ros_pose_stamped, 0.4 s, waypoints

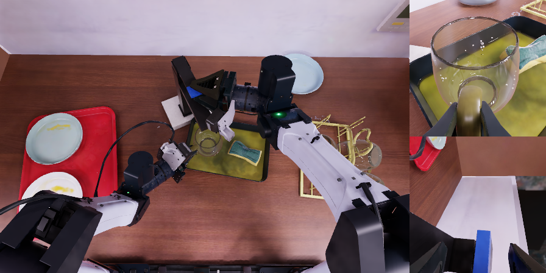R 438 23 257, 24 96 -15, 6 14 99, 46. L 345 43 77, 63 -69 -34, -75 -66 -5, 17. Camera 149 -1 707, 36 1 -93, 2 -100 0
right_pose: {position: {x: 0.4376, y: 0.0226, z: 0.2570}, orientation: {x: 0.103, y: 0.752, z: 0.647, w: 0.071}}
right_gripper: {position: 0.0465}
left_pose: {position: {x: 0.3447, y: 0.0434, z: 0.0774}, orientation: {x: 0.741, y: -0.350, z: 0.531, w: 0.218}}
left_gripper: {position: 0.0173}

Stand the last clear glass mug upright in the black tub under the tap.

right_pose: {position: {x: 0.4388, y: 0.0234, z: 0.2636}, orientation: {x: 0.114, y: 0.755, z: 0.643, w: 0.063}}
right_gripper: {position: 0.0279}
left_pose: {position: {x: 0.3436, y: 0.0460, z: 0.0659}, orientation: {x: 0.751, y: -0.347, z: 0.522, w: 0.206}}
left_gripper: {position: 0.0364}
